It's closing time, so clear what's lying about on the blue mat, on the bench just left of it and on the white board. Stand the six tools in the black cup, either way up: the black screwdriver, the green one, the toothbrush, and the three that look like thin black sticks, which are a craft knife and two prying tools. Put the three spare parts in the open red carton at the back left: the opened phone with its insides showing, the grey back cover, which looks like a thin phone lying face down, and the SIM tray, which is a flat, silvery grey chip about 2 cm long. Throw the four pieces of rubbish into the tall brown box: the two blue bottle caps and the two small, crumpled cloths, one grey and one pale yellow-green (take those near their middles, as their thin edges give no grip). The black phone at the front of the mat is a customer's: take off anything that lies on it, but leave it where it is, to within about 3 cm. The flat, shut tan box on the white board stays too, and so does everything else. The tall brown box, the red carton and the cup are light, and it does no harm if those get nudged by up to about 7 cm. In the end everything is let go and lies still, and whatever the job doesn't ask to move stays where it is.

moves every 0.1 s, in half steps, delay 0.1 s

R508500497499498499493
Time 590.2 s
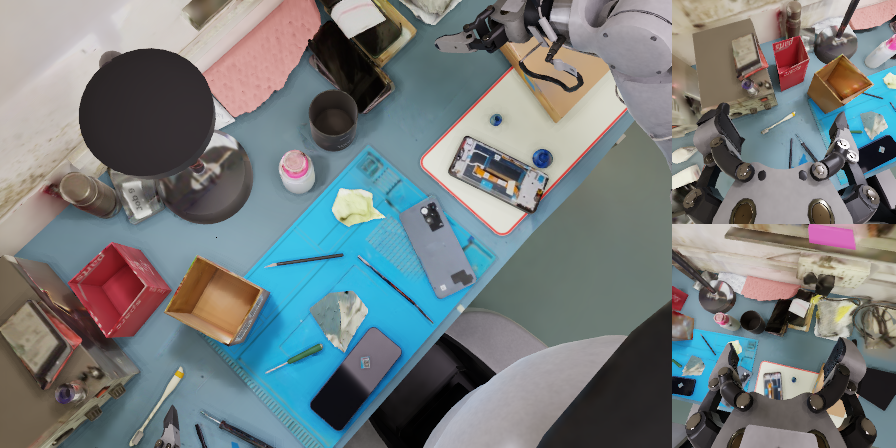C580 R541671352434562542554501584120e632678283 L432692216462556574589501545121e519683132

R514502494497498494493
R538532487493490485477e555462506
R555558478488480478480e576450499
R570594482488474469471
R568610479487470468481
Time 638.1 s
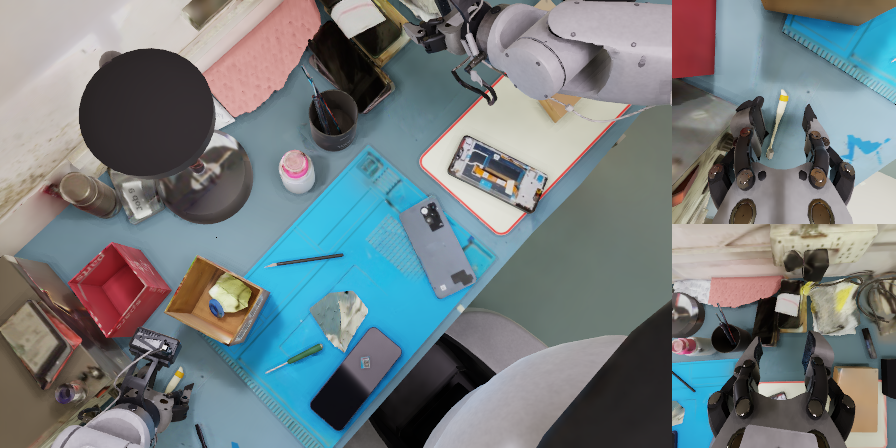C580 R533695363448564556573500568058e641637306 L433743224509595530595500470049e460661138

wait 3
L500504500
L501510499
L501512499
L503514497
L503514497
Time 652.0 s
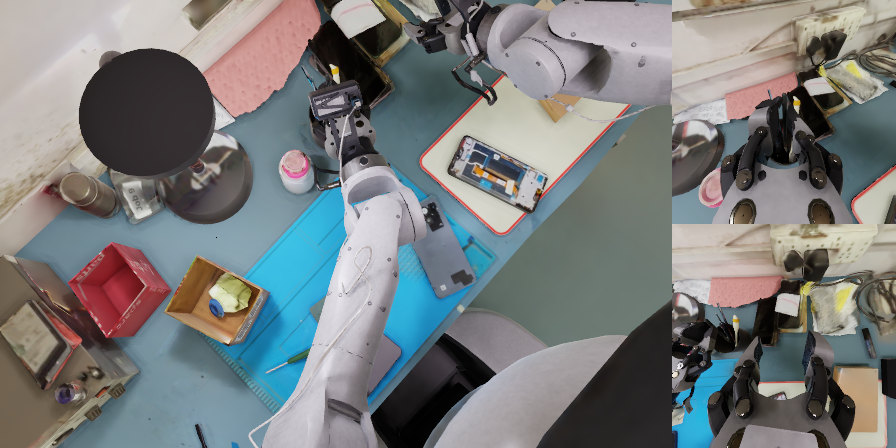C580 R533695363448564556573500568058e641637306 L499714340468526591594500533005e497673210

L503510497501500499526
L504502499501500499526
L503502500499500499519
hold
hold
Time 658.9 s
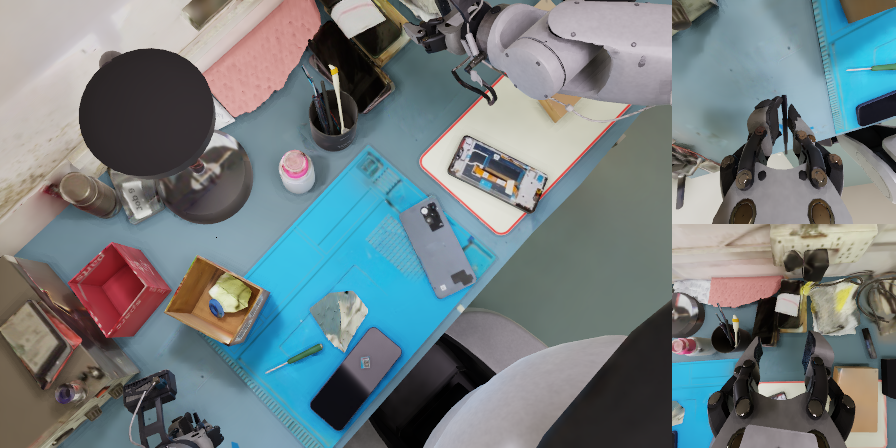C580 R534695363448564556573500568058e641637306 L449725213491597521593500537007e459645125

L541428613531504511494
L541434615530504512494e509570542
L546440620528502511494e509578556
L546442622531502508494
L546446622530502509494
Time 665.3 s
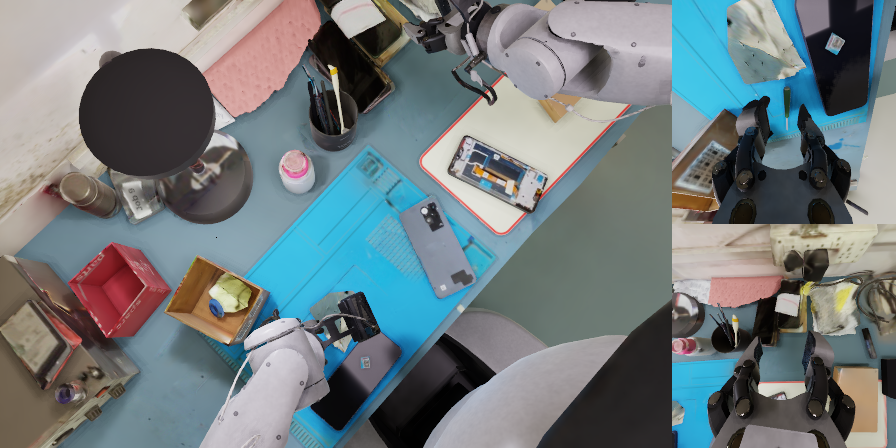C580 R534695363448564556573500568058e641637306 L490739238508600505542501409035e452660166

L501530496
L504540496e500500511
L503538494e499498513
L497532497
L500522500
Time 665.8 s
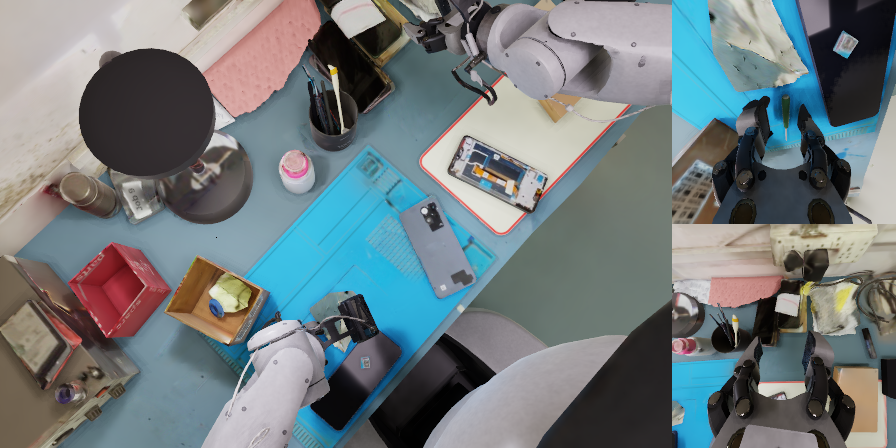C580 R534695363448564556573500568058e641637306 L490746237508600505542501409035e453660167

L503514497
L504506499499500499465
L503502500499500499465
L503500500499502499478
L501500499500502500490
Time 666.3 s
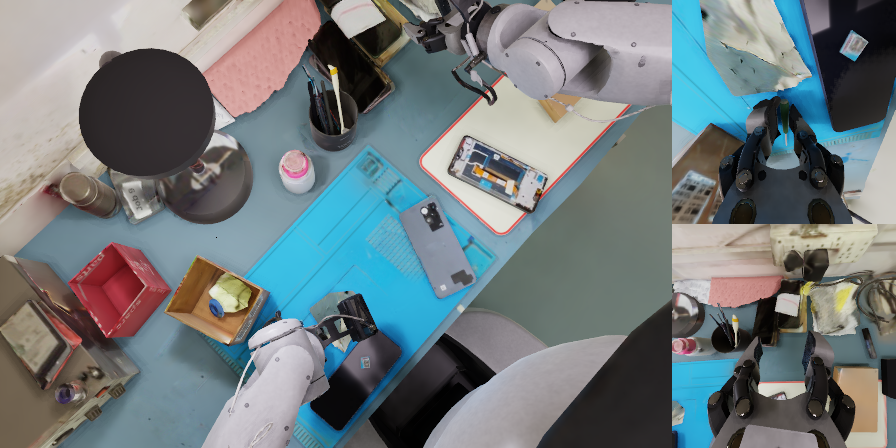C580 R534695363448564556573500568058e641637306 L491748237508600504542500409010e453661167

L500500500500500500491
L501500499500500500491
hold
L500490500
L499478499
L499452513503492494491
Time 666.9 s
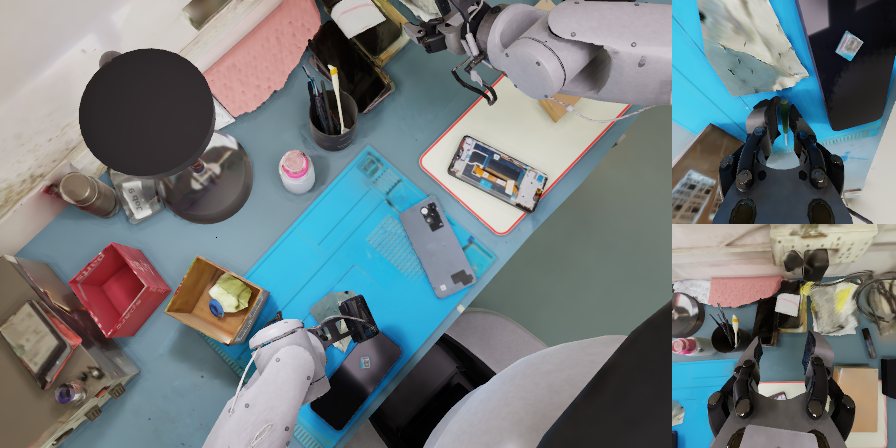C580 R534695363448564556573500568058e641637306 L491746236508600503542499409010e453660167

L500430525507486490491
L504420571517472477491
L510420605524458467491
L503424623528454468491
L509432626529458470491
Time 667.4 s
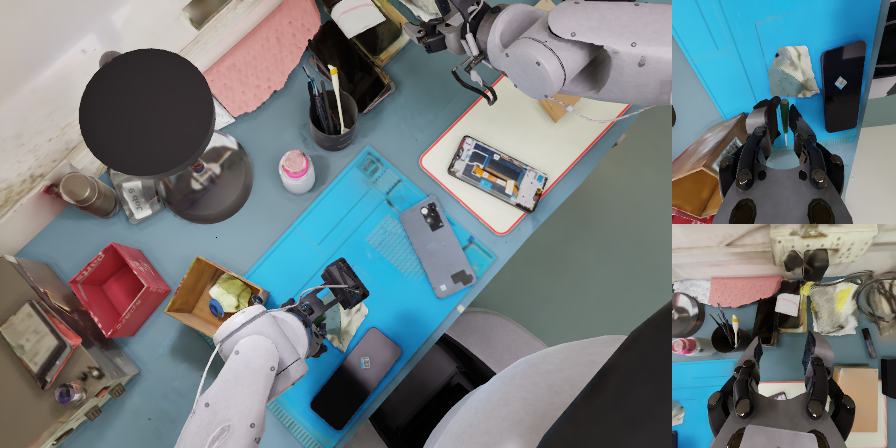C580 R534695363448564556573500568058e641637306 L494726259528592526569500427010e452658169

L512438626531458471491
L513442624531460474491
L515444626532462478491
L516444627534462480491e542546535
L517446626534464483491e550550540
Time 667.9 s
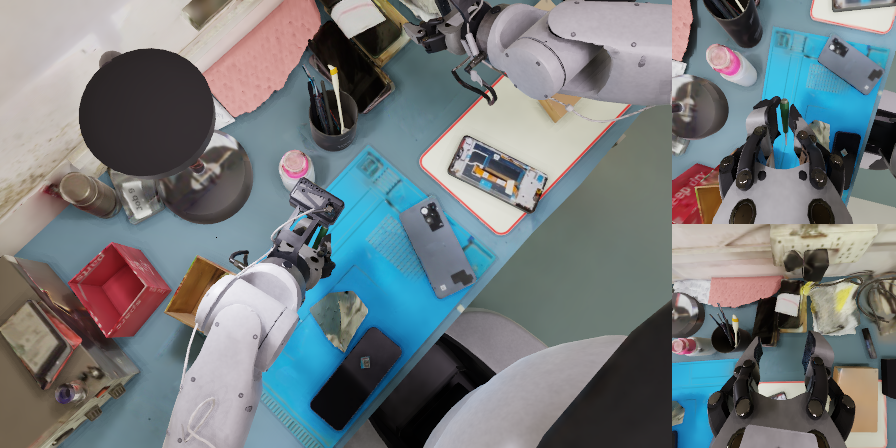C580 R534695363448564556573500568058e641637306 L496712288530575559589501454010e457664176

L517448626534464483491
L516452627535464487491
L516454627535464490491
L520460628535466492491
L519462630537466494491
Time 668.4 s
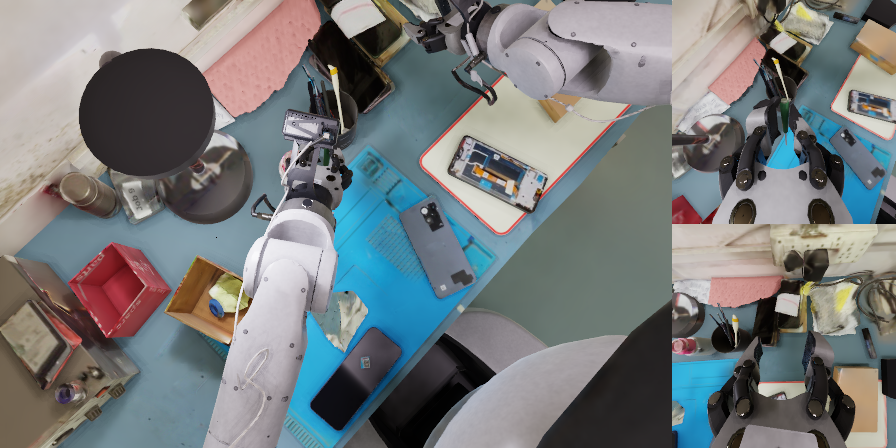C580 R534695363448564556573500568058e641637306 L499698326508544589600501491010e475673192

L523482623532470495491e599516582
L524498616530472498491e609504586
L518534573518480498491
L516564535508490500491
L507586507
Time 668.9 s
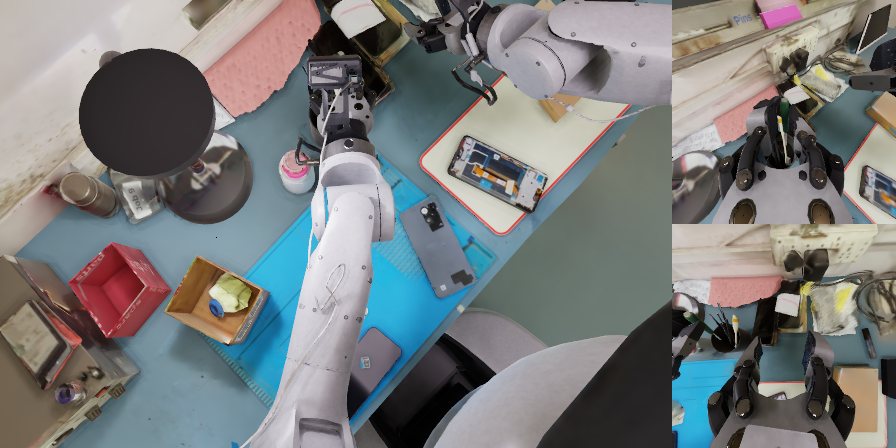C580 R534695363448564556573500568058e641637306 L503703346491525596600500509010e493675207

L511588494
L510578490
L510568493
L510544496
L506528497
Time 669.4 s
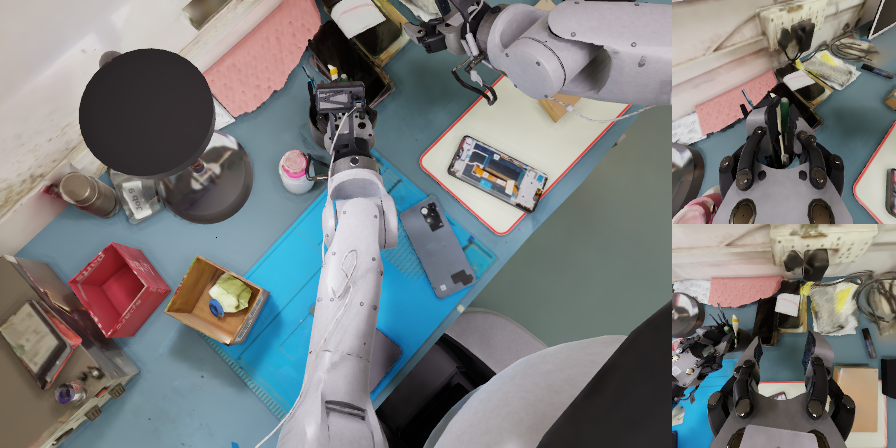C580 R534695363448564556573500568058e641637306 L505719344491526596600500509010e500675209

L504510499500500500525
L503502500499500499525
L503498500501500499519
hold
hold
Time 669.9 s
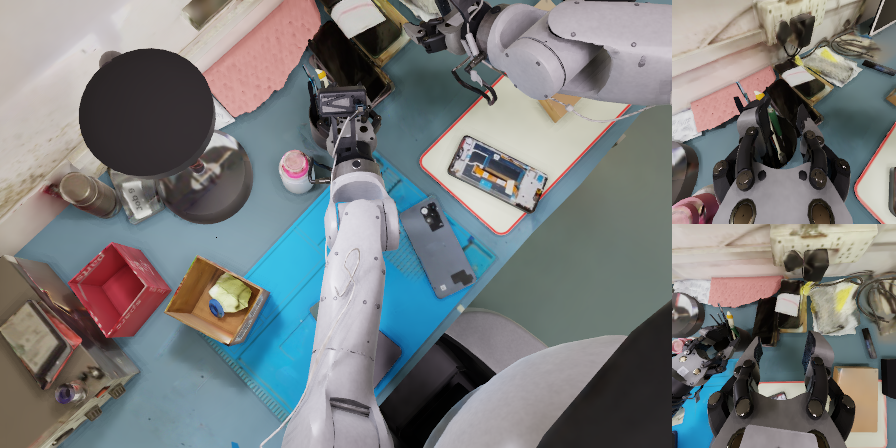C580 R534695363448564556573500568058e641637306 L505720344491525596600500509033e500675209

hold
hold
L501494490
L501488479
L506484442486512500500
L513482409472524500500
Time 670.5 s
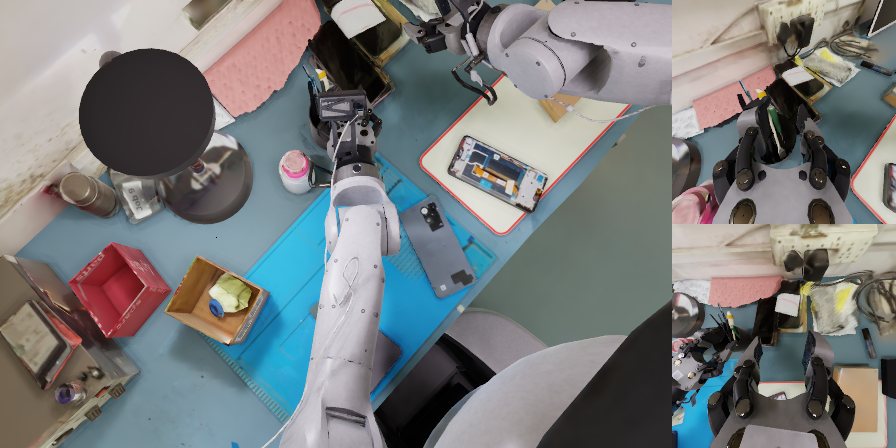C580 R534695363448564556573500568058e641637306 L506719339494531595600499506033e495677203

L514488385465534502500
L518502372458538503500
L506514367453538508500
L501514370455540512500
L492516373455540518500
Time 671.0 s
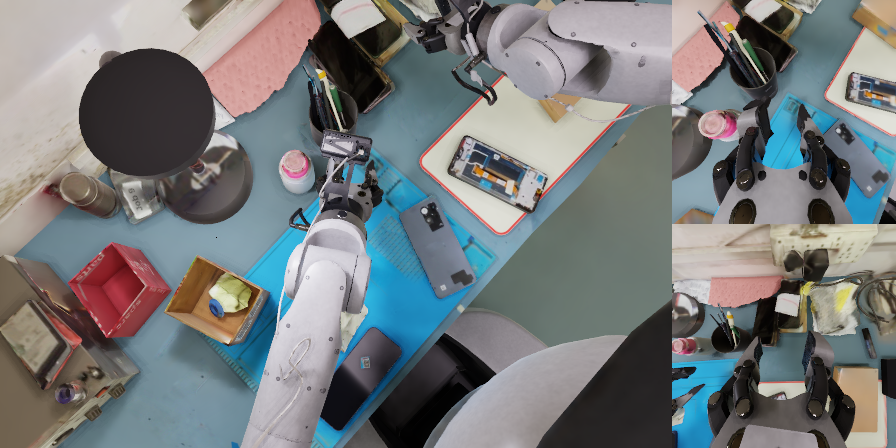C580 R534695363448564556573500568058e641637306 L510722302523570567595499469033e474677185

L490520373455540520500e454476472
L480520377458540523500e463476478
L471522380461540523500
L454524383462542527500
L443526386465542530500
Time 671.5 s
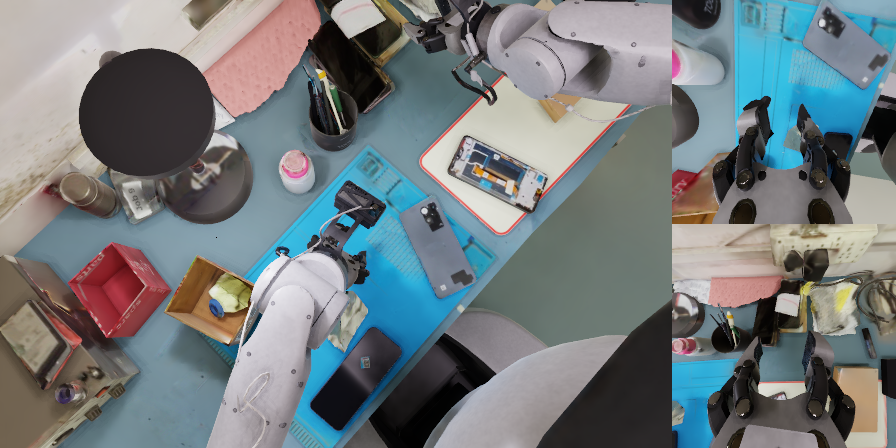C580 R534695363448564556573500568058e641637306 L505729272524593529578499438033e464670180

L437530416475536526500
L437538439482530521500
L457534467490516513500e476470502
L480526489496506504500e482474507
L490512499
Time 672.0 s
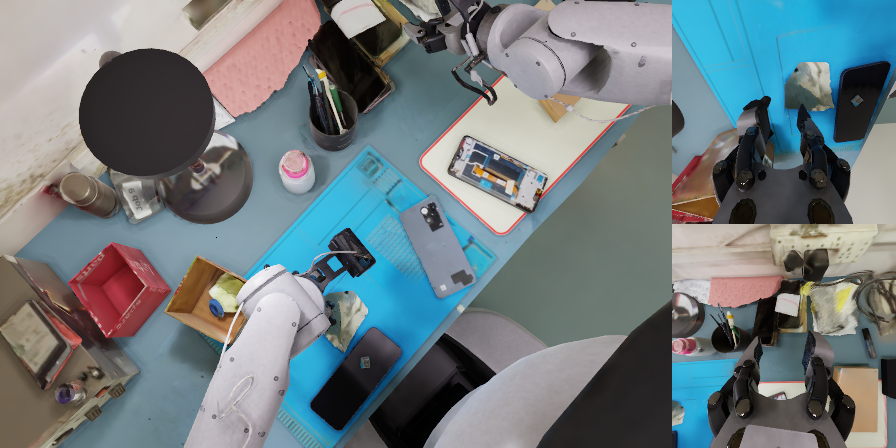C580 R534695363448564556573500568058e641637306 L494737258514598511563499422033e457664178

L496504499
hold
hold
L499506501
L499514501
L499528499
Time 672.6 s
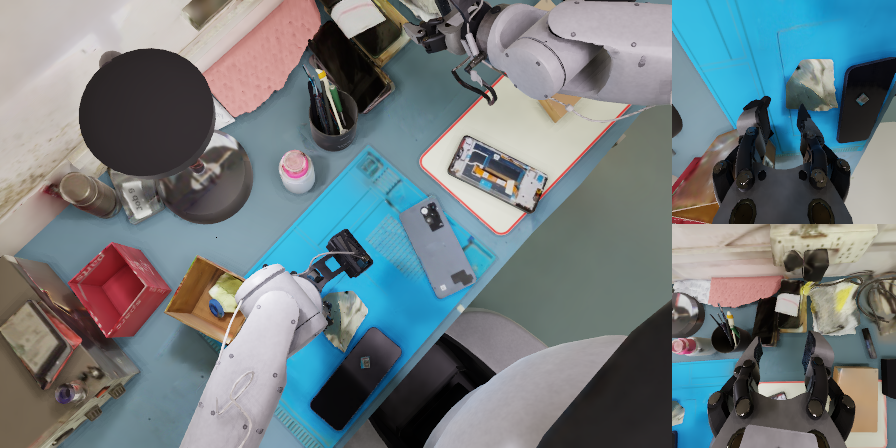C580 R534695363448564556573500568058e641637306 L493739258514598511563500422033e457663179

L503538497
L501540496e503500506
L503534497e502500507
L497520500
L499512501
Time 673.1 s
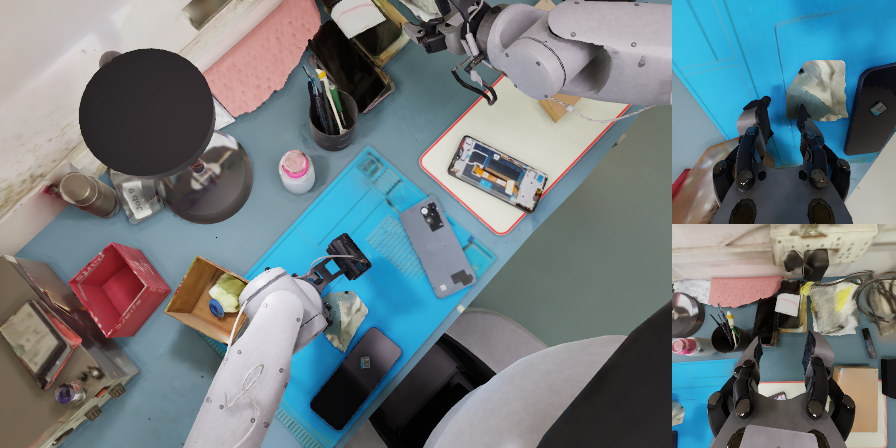C580 R534695363448564556573500568058e641637306 L493746258514598511563499422033e458664180

L500506500501500501466
L501502499500500500466
L504500499500500500479
L501500499500500500493
L500500500500500500493
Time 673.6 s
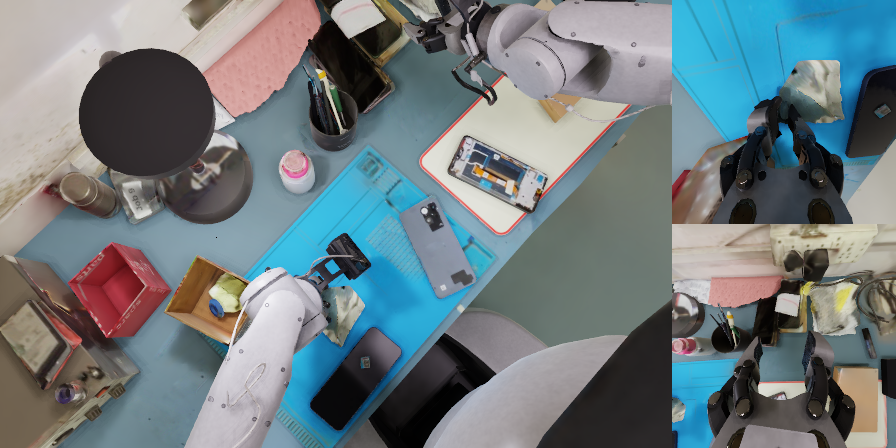C580 R534695363448564556573500568058e641637306 L493747258514598511563500422008e458664180

L501502499500500500493
L501490499
L500480500
L497456503
L496436504
L496422507
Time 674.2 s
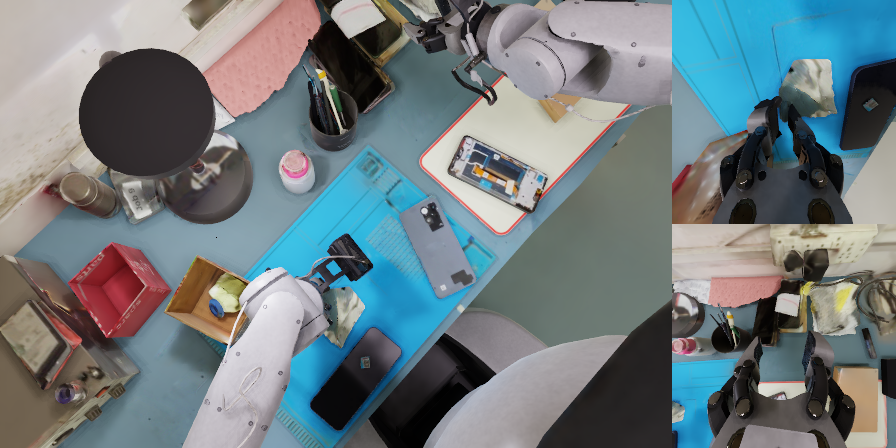C580 R534695363448564556573500568058e641637306 L493739257514599510563499422008e455661179

L497420506
L489396509504498499493e465444502
L482374510507496496493e456428499
L456368513508494497493
L446374512511490494493
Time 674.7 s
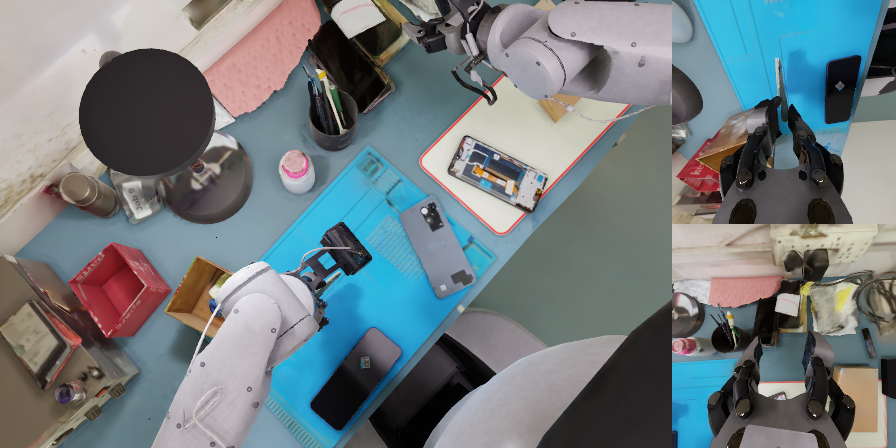C580 R534695363448564556573500568058e641637306 L489710258518597514566498425008e448648178

L428382514508484497493
L415388510503480500493e470422479
L398402510496476507493e474416495
L383416506489470517493
L387458502480470520493
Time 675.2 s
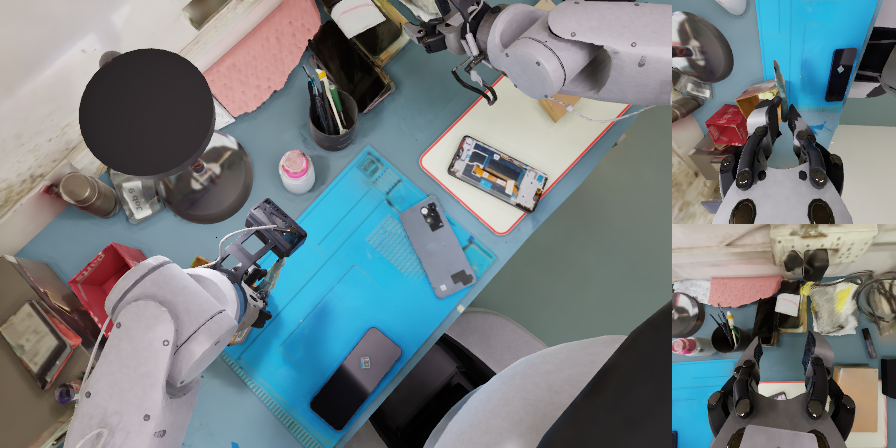C580 R534695363448564556573500568058e641637306 L469688259512598514578499438008e442633176

L394492500475470520493
L428544497479480516493
L459576499487490510493e506490528
L489596497492496503493e506508520
L493592496
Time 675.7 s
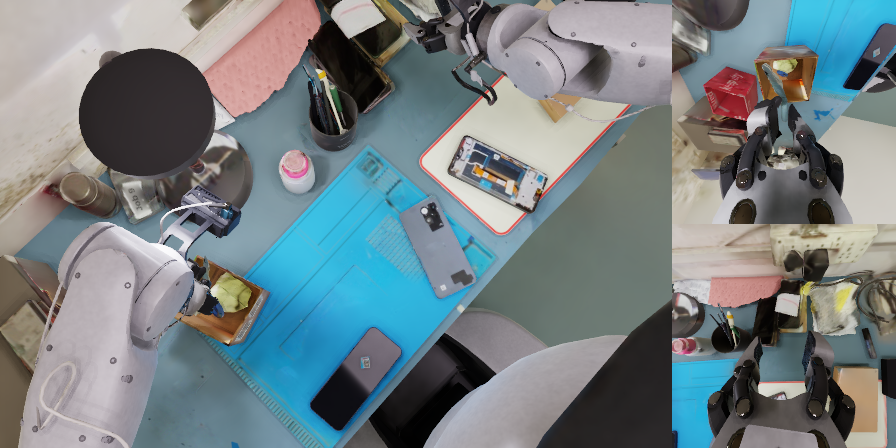C580 R534695363448564556573500568058e641637306 L453701259500600500587500450008e442625182

L500584497
L501580496
L501568499e504514513
L501562499e506508514
L499540499
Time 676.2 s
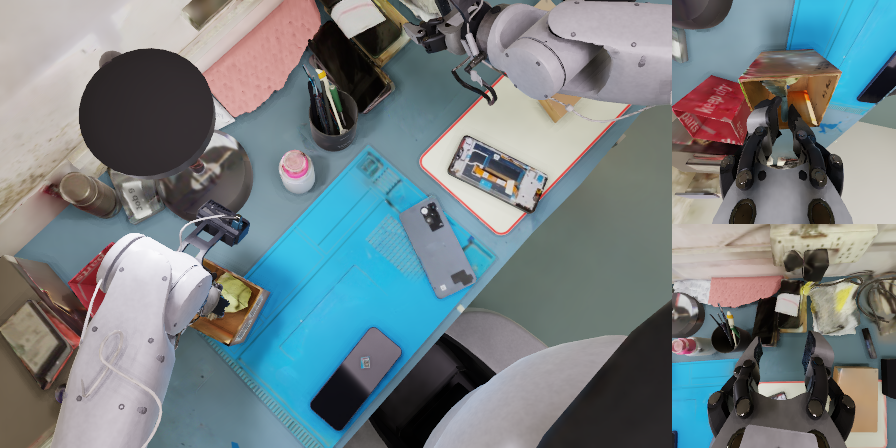C580 R534695363448564556573500568058e641637306 L453718259500600500587500450008e443629185

L499524499
L500510500501500501529
L500504500500500500529
L501500501500500500522
L500500500500500500505
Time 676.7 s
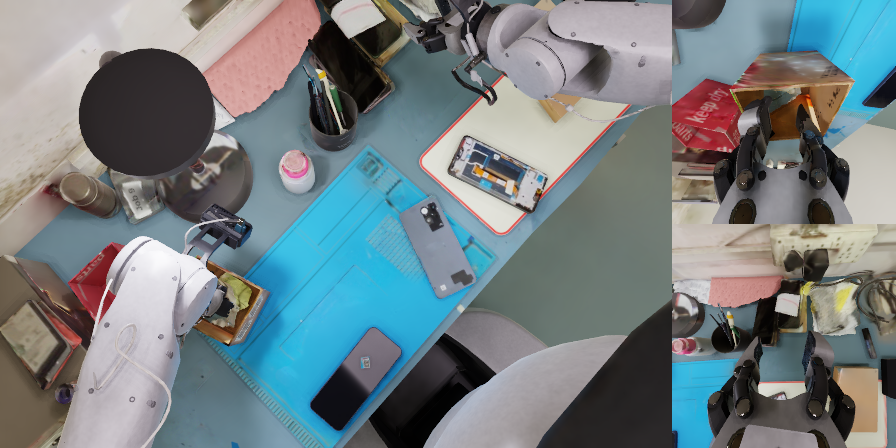C580 R534695363448564556573500568058e641637306 L453721259500600500587500450035e444630186

hold
hold
hold
hold
hold
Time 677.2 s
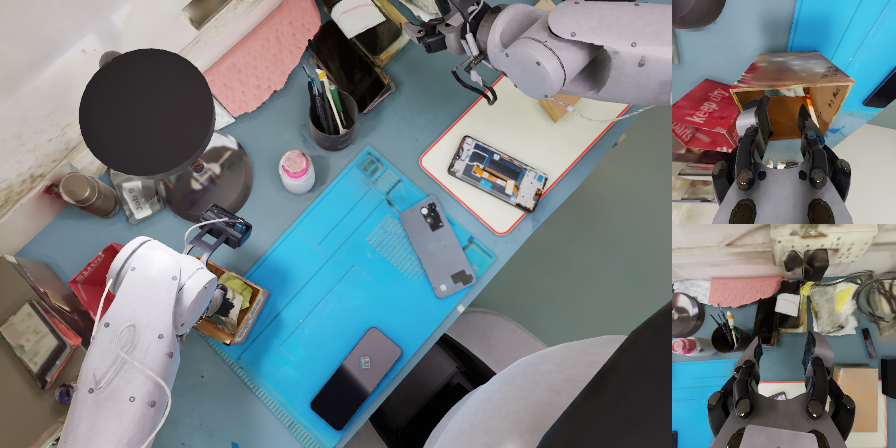C580 R534695363448564556573500568058e641637306 L453721259500600500587500450035e444630186

hold
hold
hold
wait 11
L500488500
L500478500
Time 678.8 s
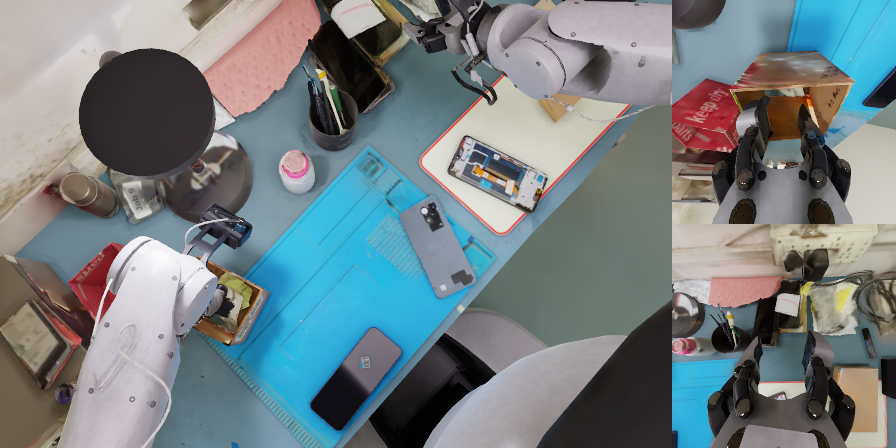C580 R534695363448564556573500568059e641637306 L453720258500600499587500450035e443629185

L501456501503498500500
L506440500504496499500
L541450487504492499500
L576466471504488499500
L604492456503490497500e495486482
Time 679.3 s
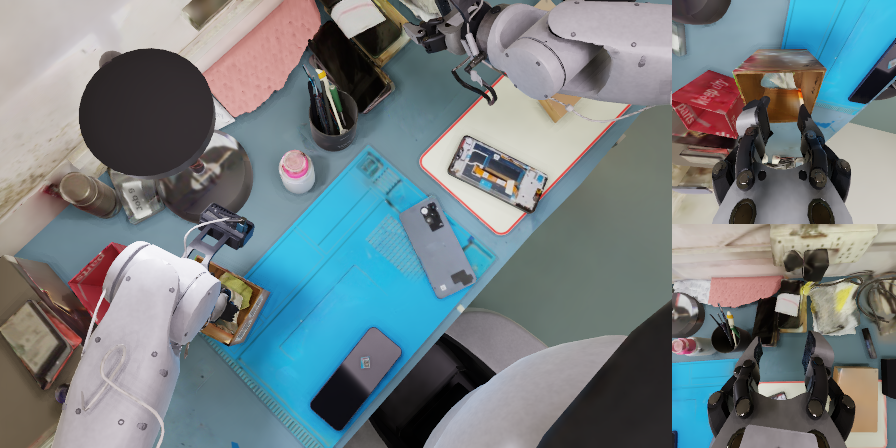C580 R534695363448564556573500568059e641637306 L464711254501600502590500457035e442627181

L611508452501490499500e497492492
L612524447503486500500
L612534450507484496500
L611546446510480493500
L607554447514476494500
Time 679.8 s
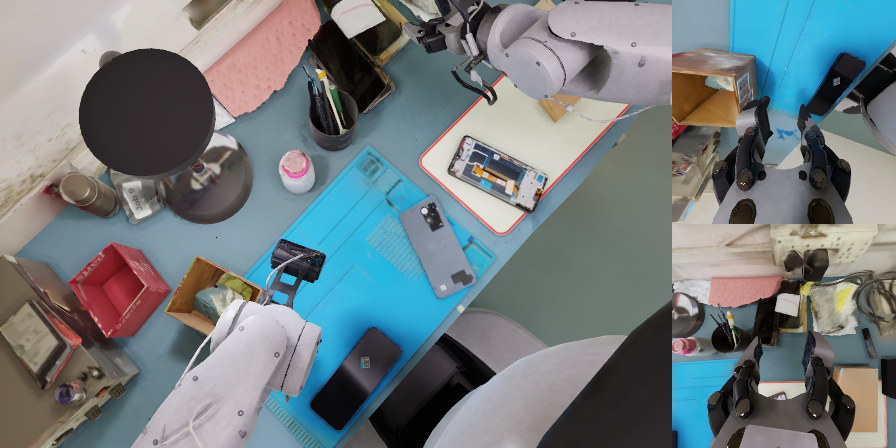C580 R534695363448564556573500568059e641637306 L489717244501600509596501472035e443631178

L604564448518472493500
L601572448522470491500
L586582452525468494500e533608457
L573588456524470495500e546618444
L549570467511480494500
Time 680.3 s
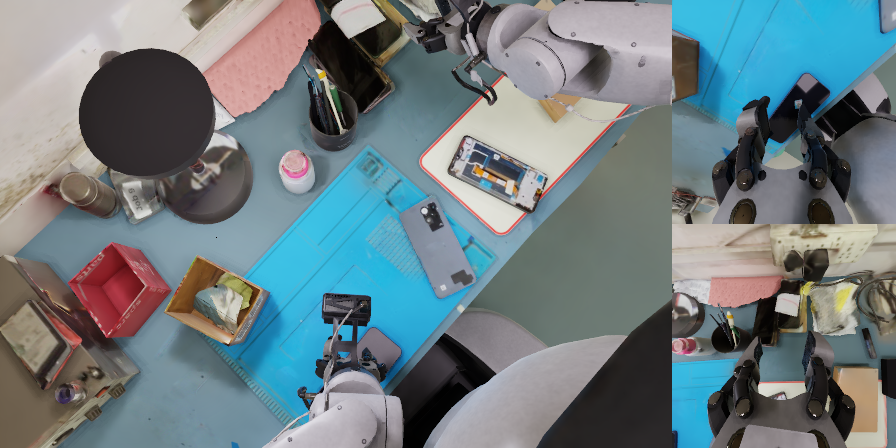C580 R534695363448564556573500568059e641637306 L511736234499594533600501501035e447650172

L524548476501492496500
L503520497
L500506497e507512490
Le504508493
hold
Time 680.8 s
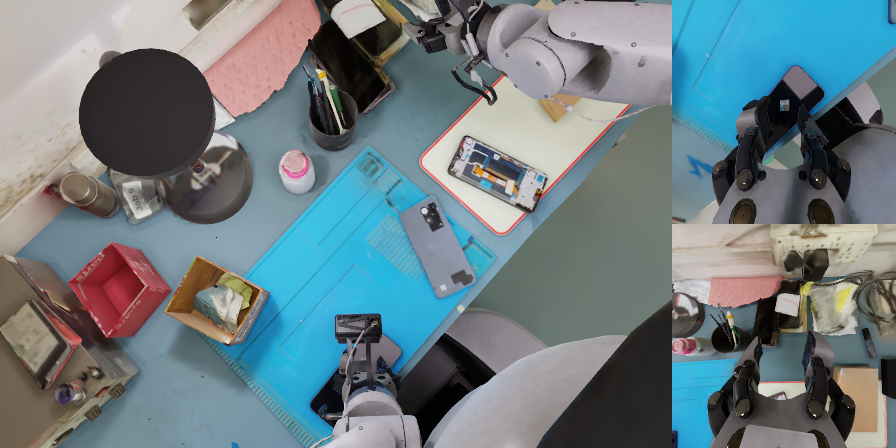C580 R534695363448564556573500568059e641637306 L513740232499594534600500504035e451658167

hold
hold
hold
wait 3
L500506500
L500512500
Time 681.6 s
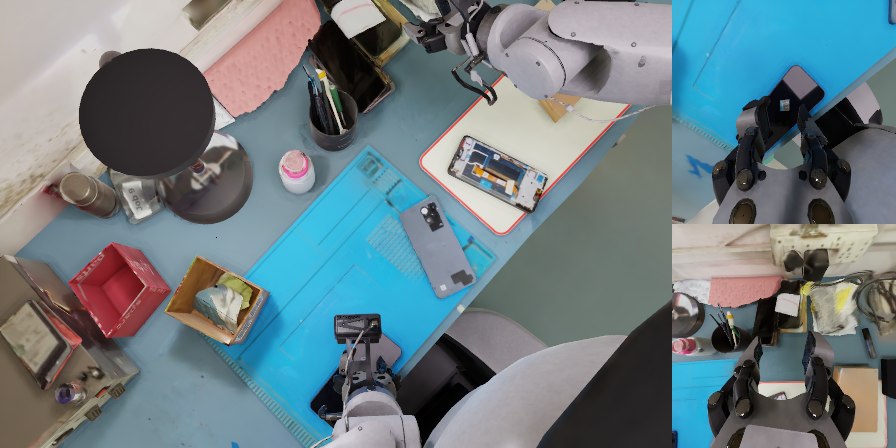C580 R534695363448564556573500568059e641637306 L513741232499594534600500504035e452659166

L500514500
L501512501e514520483
L501512501e515522479
L500514497
L501512499
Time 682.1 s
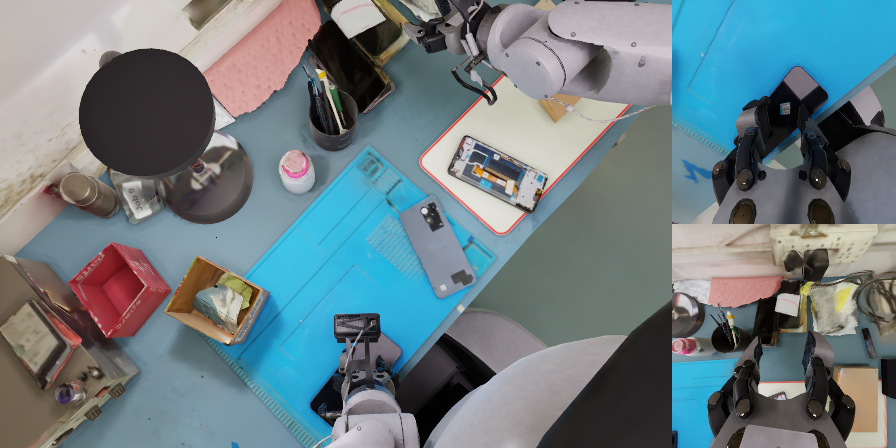C580 R534695363448564556573500568059e641637306 L513744232499594534600500504035e454662163

L500510500
L501508501e515518481
L501508501e517520477
L503510497
L501508499
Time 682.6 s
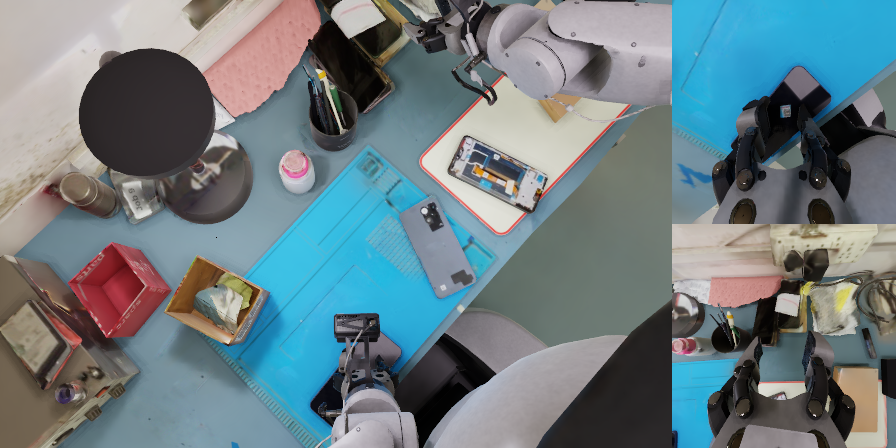C580 R534695363448564556573500568059e641637306 L513746232499594534600500504035e456664161

L501508499
L500500500
L500500500
hold
hold
